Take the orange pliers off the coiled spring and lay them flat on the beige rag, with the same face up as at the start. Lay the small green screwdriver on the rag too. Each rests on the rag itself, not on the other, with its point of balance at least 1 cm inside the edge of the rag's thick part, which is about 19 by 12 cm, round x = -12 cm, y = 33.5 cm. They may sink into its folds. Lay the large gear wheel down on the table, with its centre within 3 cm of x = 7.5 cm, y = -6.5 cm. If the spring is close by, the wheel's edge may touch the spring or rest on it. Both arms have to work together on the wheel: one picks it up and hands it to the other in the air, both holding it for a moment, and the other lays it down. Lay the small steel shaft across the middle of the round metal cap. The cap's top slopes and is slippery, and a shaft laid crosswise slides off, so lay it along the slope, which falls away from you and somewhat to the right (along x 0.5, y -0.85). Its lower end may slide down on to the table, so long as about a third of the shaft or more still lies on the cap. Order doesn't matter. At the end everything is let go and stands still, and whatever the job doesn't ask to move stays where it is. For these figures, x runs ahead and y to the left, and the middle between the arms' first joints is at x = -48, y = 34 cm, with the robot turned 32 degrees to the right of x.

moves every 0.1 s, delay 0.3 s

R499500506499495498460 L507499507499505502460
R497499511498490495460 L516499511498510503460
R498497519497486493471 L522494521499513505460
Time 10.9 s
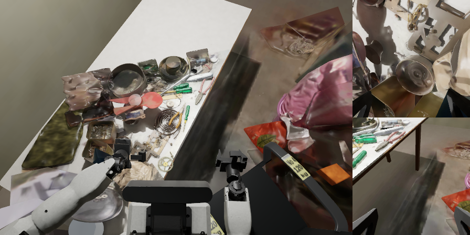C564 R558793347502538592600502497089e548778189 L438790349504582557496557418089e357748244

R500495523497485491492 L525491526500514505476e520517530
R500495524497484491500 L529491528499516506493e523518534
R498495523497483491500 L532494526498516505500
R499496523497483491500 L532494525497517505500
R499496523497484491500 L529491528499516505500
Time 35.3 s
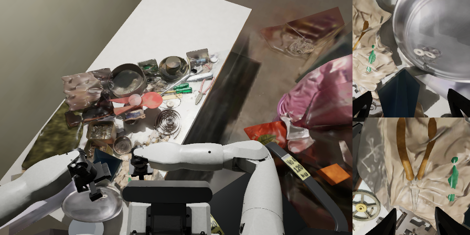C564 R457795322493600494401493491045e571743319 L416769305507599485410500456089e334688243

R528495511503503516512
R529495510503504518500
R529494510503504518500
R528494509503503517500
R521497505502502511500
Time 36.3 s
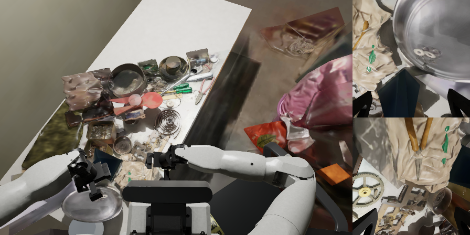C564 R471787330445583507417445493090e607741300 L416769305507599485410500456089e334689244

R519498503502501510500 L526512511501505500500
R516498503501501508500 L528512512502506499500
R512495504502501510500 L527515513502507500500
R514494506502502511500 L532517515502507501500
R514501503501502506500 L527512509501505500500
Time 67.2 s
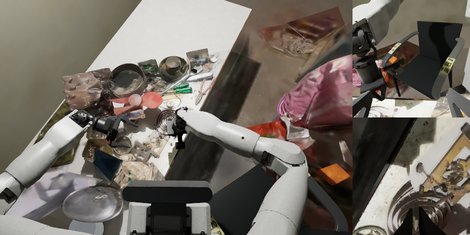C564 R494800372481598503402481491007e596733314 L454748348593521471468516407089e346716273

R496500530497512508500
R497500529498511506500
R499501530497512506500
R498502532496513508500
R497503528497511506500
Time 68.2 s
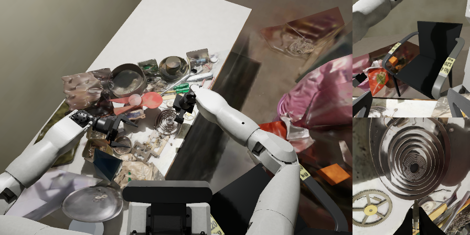C564 R497798402463593507412463530007e589734318 L454748348593521471468516407089e346716273

R495504527498510506500
R495504517498506504500
R492507510499503502500e483506502
R489509508500502502500e482507501
R487511504
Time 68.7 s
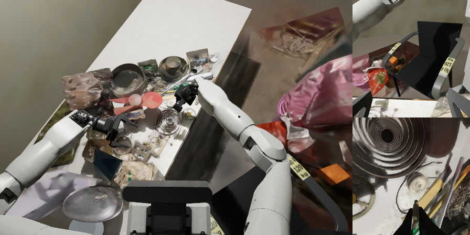C564 R498799418455588512425455549007e580736321 L454748348593521471468516407089e346716273

R490512501
R493509502499501500500
R494506503
R493505503
R492505504
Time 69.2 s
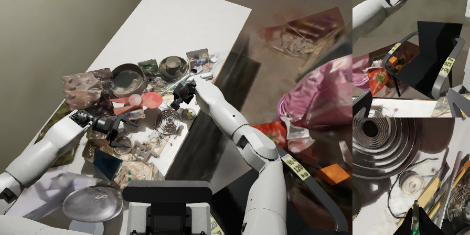C564 R495803422453587513428454551007e573737322 L454748348593521471468516407089e346716273

R493506503500500501500
R494503501
R496501499
R498500500
hold
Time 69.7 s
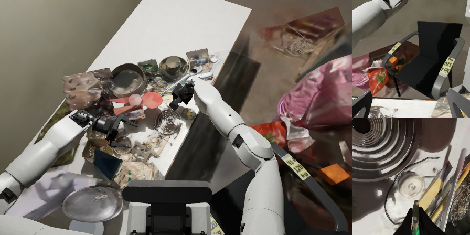C564 R493806423453587512429454553007e569738323 L454748348593521471468516407089e346716273

R498499500
R498500499
R498500500
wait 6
R493509501
R487518502
R486519500
R487514499
R493512500
R499512501
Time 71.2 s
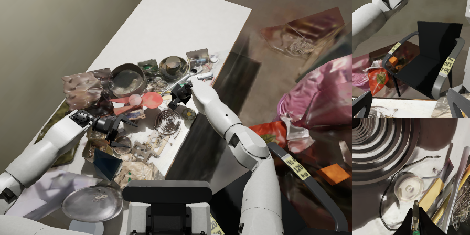C564 R491810425453587513429453553007e565738323 L454748348593521471468516407089e346716273

R500507500500500500512
R501503500500500500512
R500501499500500500509
hold
hold
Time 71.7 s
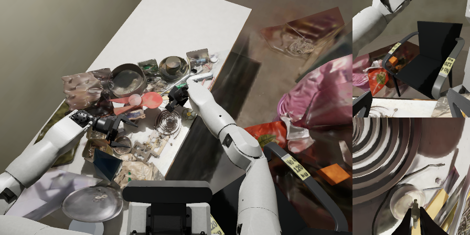C564 R488814425452587513429453552014e560739323 L454748348593521471468516407089e346716273

hold
R505494499
R509486498
R515478498
R521475499
R525469497
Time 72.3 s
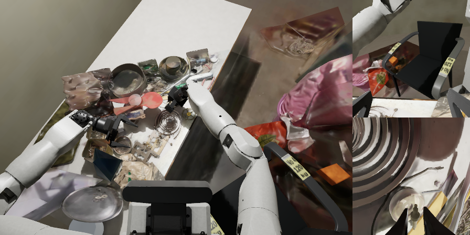C564 R487813424452587512428453551018e562739323 L454748348593521471468516407089e346716273

R526463495
R517475498
R510490502
R503499502
hold
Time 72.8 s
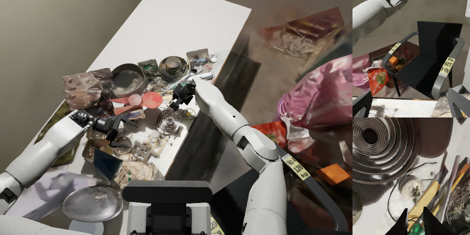C564 R495800420452587512428453552018e574738321 L454748348593521471468516407089e346716273

hold
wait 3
R509492497499500500540
R518485494499500500540
R530478493500501500540
R541475495501502500538
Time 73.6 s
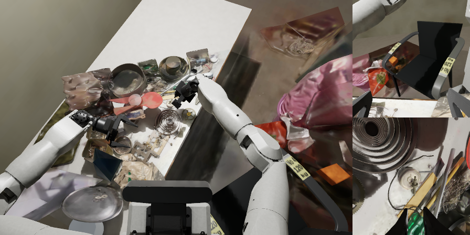C564 R496798421452587513428453552025e578736321 L454748348593521471468516407089e346716273

R532484498501502500527
R516495501501501499511
hold
R495500498
R498498500
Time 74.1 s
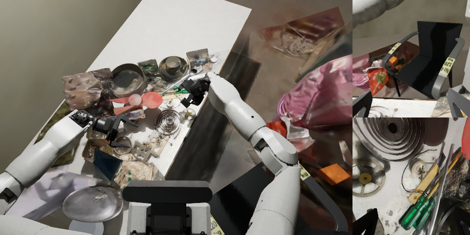C564 R508789418452587514429453553089e589734318 L454748348593521471468516407089e346716273

hold
hold
hold
hold
hold
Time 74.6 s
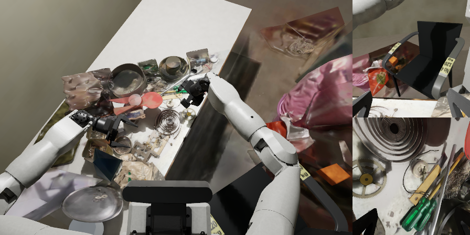C564 R507789418453587513429453552090e589734318 L454748348593521471468516407089e346716273

hold
hold
hold
hold
hold
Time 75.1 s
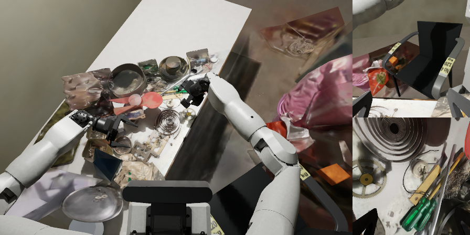C564 R507789418453587513429453552090e589734318 L454748348593521471468516407089e346716273

hold
hold
hold
hold
hold
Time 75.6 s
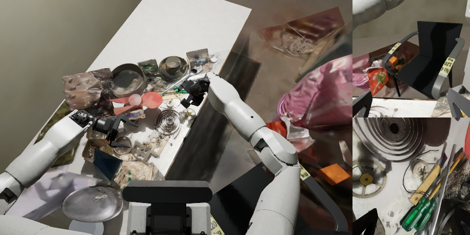C564 R507789418453587513429453552090e589734318 L454748348593521471468516407089e346716273

done
